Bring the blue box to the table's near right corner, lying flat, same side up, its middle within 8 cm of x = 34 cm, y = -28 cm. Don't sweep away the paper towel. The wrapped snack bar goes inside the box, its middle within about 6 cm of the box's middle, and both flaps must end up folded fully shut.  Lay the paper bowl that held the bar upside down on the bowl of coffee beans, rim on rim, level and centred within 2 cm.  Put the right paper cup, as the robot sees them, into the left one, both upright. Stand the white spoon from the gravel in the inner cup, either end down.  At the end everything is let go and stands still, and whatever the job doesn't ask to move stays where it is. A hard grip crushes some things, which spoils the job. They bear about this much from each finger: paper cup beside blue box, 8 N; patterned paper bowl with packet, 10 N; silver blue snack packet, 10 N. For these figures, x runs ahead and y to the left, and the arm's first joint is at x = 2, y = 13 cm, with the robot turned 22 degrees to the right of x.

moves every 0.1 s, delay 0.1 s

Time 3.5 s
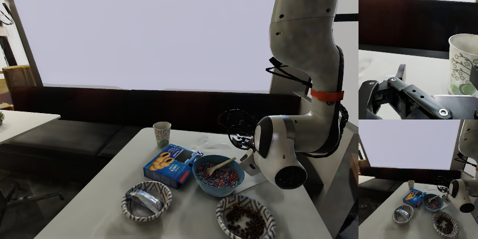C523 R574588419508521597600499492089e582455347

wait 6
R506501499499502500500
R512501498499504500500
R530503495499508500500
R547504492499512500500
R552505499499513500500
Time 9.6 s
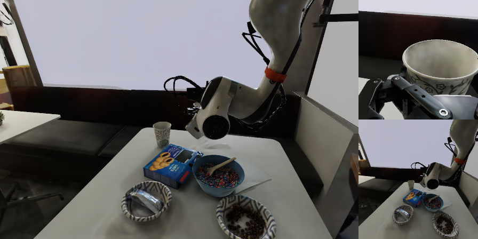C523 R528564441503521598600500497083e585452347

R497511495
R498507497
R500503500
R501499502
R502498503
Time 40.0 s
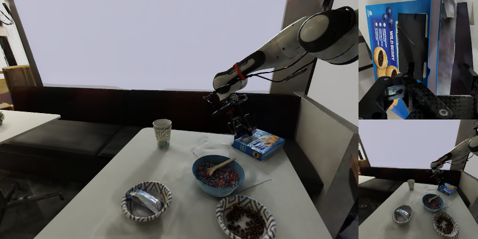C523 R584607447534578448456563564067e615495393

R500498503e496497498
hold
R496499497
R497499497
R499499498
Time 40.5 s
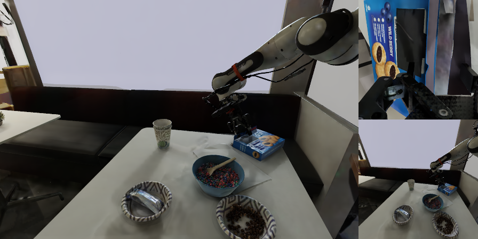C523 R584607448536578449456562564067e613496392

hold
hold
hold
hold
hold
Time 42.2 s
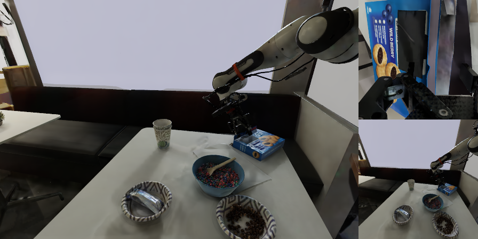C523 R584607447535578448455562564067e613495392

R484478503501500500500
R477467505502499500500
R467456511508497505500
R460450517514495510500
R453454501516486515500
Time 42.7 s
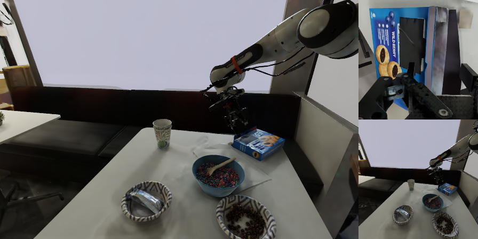C523 R577599451532583454452556567067e613489391

R452460480515478517500
R453468454512469517500
R455475436511463515500
R458482424510459514494e507424460
R459486421510457514494e505434459
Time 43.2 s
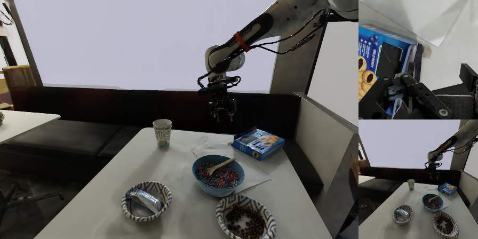C523 R553585446518596478422528557066e614464384

R458485426510457513493
R455482432510457513500
R450482435509457511500
R446485437508457510500
R441489438506457508500
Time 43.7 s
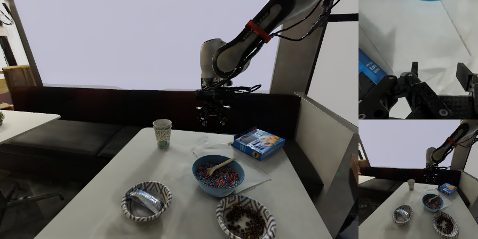C523 R535582417506600493401507511058e614447372

R437493439504456506500
R433496439503456504500e470508488
R429499440502456502500e464516490
R425503440501456502500
R421505441501457501500
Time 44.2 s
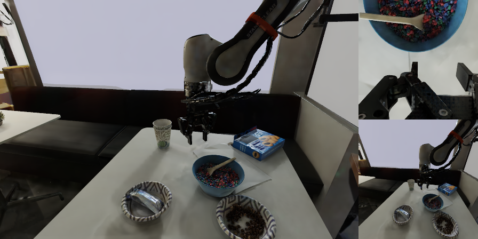C523 R514580389502600497409501458058e606446365

R421509442500458500500
R420512444499459499500
R424517449499465499500
R428521455500471500500e449553489
R439524466500480500500e455550488
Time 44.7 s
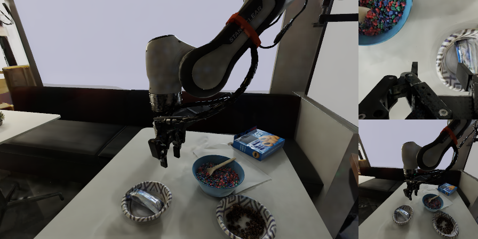C523 R491582363503600497442500419058e592455361

R448525475501485500500
R460521488502490499500
R469517496502493499500
R477511504503496500500
R482507508503498500500
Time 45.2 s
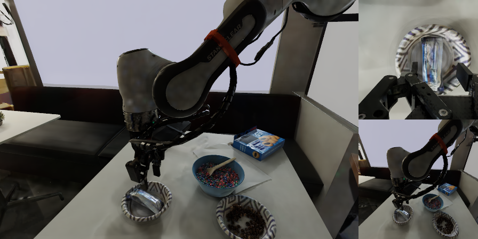C523 R479589350503600496455498410058e582465357

R485504510503499500500
R487502509503499500500
R488502508503499499500
R488503507503498499500
R488502506
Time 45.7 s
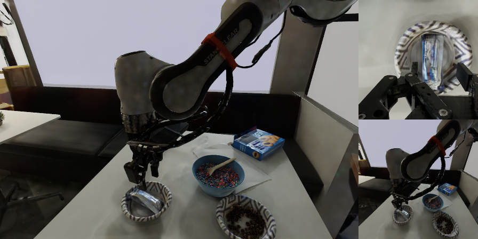C523 R478590351504600497456499410058e581467357

R488500506
R491498506
R494497505
R498497503
R500498500
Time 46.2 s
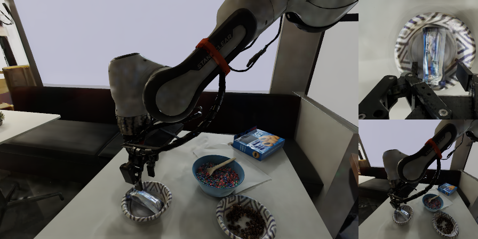C523 R475591353504600499457500410058e579470356

R501498499
R502499498
R502499498
R502499499
R502499499
R502499499
R502499499
R502499499
R502499499
R502505498
R502511498
R501524497500499500500
R499536496
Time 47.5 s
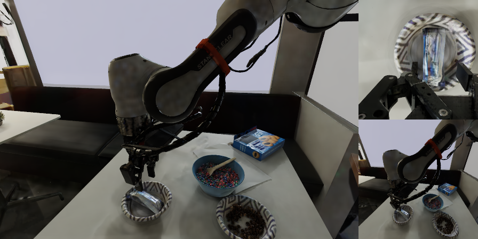C523 R475591352504600499458501409058e579470356

R497541497500499501500
R494542498
R491537500
R489532502501501503500
R489526504501501503500
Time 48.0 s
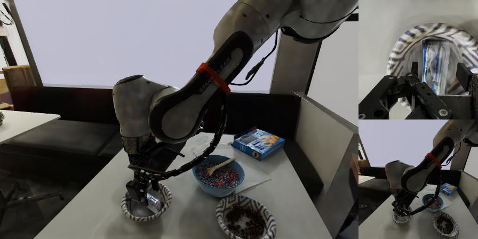C523 R478604350506600498460501408058e577476357

R489522504501501503500
R489515504501501503500
R489510504501501503500
R489507504501501503500
R489506504501501503500
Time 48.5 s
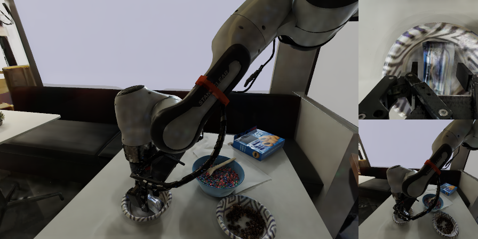C523 R478609350506600498460501408058e575480357

R490506503501501503482
R492506502501501502482
R495505501500501501486
R497503501500501501495
R499502501
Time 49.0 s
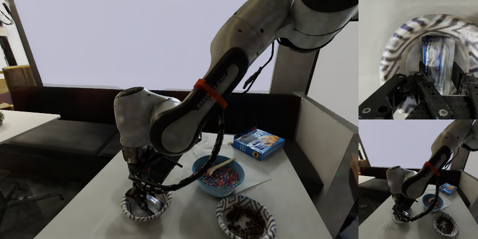C523 R475610351504600499460500408040e575481356

hold
hold
hold
hold
hold
hold
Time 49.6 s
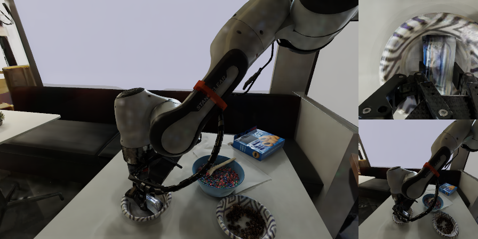C523 R475610351503600499459500409040e575482356

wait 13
R501493500
R501488500
R502475502
R503463505
R505453508
R509448510
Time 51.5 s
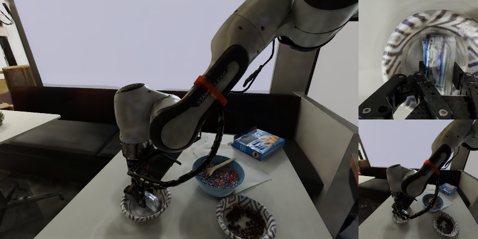C523 R474606352501600499459500409040e575480356

R512456507500500497500
R513465504499499496500
R512478499498499496500
R510486496498499497500
R509491494497499497500
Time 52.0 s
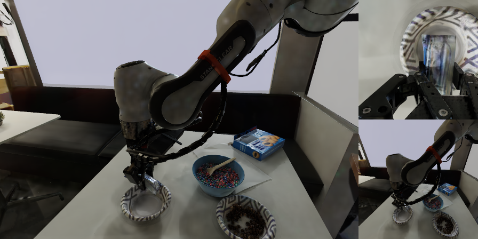C523 R474595356501600501458501409040e579472358

R508492494497499497500
R506491495497499497500
R506491496497500498500
R505491497
R504493498
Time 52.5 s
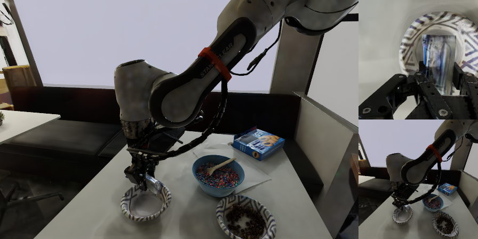C523 R476594355502600499458500409040e579471358

R503496499
hold
hold
R499502500
R499502501
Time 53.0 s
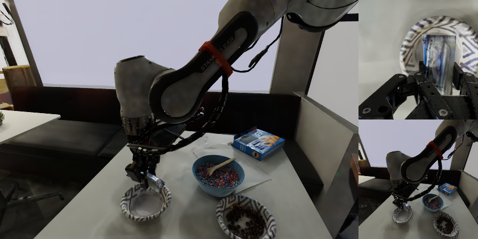C523 R477592354503600498459500409040e580470358

R498501501
R498501501
R498501500
R498501500
R498501500
R498501500
R502500506
R505499512500502500500
R516497529500504499500
R526494543499507498500
R539490559499510498500
R548486569499511497500
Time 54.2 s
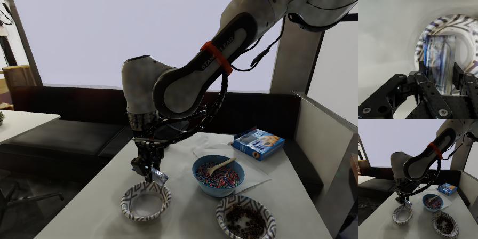C523 R480592363504600497454499411040e583469361

R553484573499512497500
R555484572499512497500
R556486567499511497500e530475512
R556489564500510497500e527477508
R557492561500509497500
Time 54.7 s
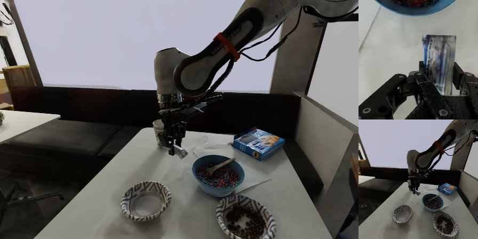C523 R498588393506600493441498420040e595463371

R556494559500509497500
R557497557500508497500
R558500556500508497500
R559502554499507497500
R560504553499506498500
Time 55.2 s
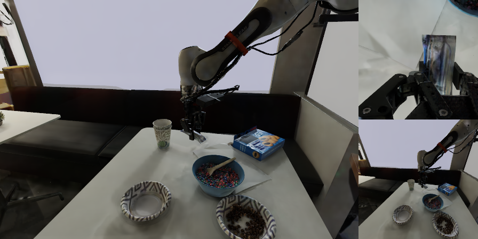C523 R519588417508599492431499427040e605460377

R560505551499506498500
R560507550499506498500e518499509
R559509549499505498500e516502509
R557509549499505498500
R555508551500505498500
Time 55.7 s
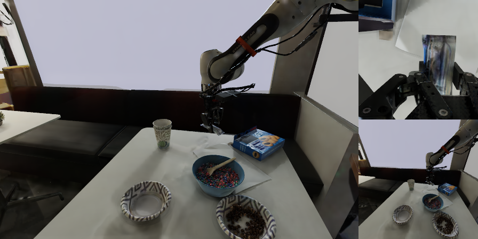C523 R543591438509599489425499433040e614461382

R554509553499505499500
R550511551499505499500
R546514550498505499500
R537515542498504499500
R529515536498503499500
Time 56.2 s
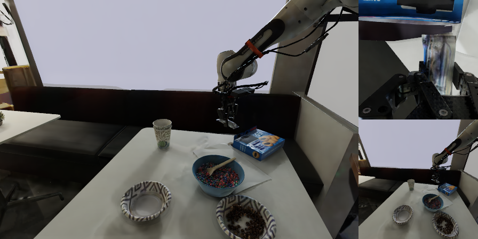C523 R565593457510599487421500438040e621463386

R518513527
R510510520
R503508513
R500506508
R499505505
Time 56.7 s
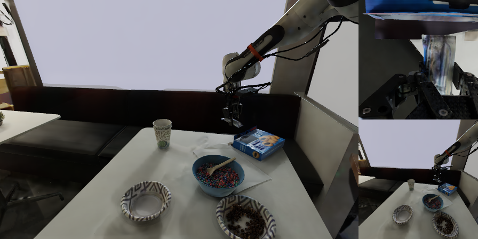C523 R572595464510598486420500440040e624468389

R499505504
R499505504
R499505504
R498504503
R498504503
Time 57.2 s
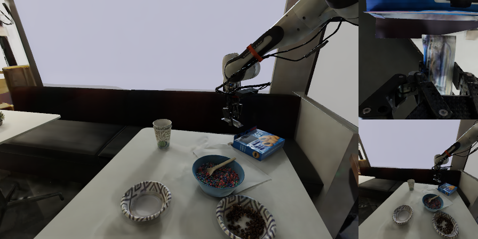C523 R572596465510598486420500440040e624469390

R499502502
hold
hold
hold
hold
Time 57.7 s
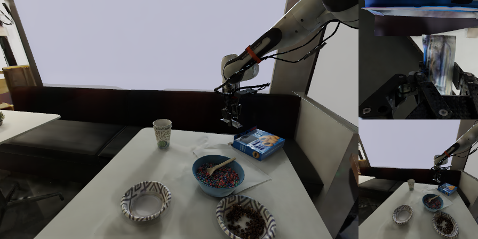C523 R572597466511598486420500440040e623471390

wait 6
R501504498501501500500
R502509497
R504521496502502501500
R504531495503503502500
R506532492504503503500
R507529489503503502500
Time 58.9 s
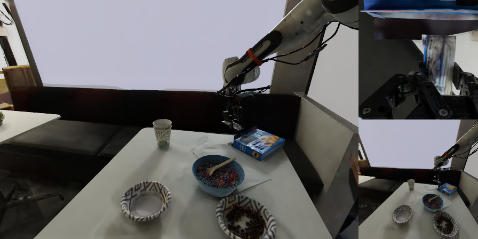C523 R573601465510598486420500440040e623471390

R509519485503503502500
R510511483503503501500
R511505482503502501500
R514500481503502500500
R514497482503502500500
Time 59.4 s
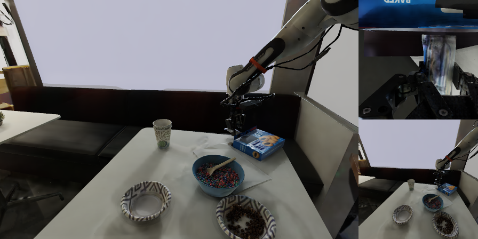C523 R576610460508599486419499441040e625472391

R514495482503502500500
R513495484503501500500
R511495485503501500500
R508495489503501499519
R505495493503501499519
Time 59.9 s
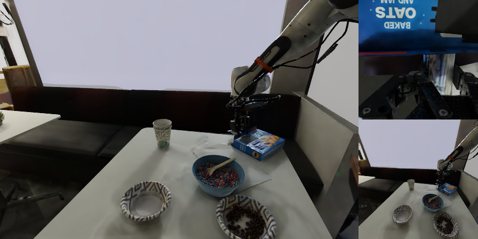C523 R580610455508599485419498442041e627468390

R503495496504501499515
R502496497504501500506
R502496498504501500500
R503497498504501499500
R502497498
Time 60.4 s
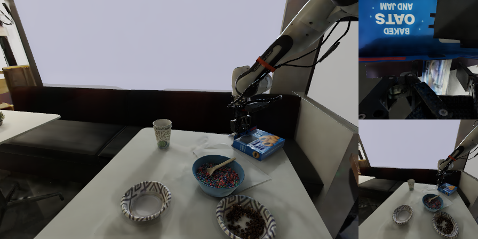C523 R581610454508599487419499442058e627467389

R501497498
R500498499
hold
hold
hold
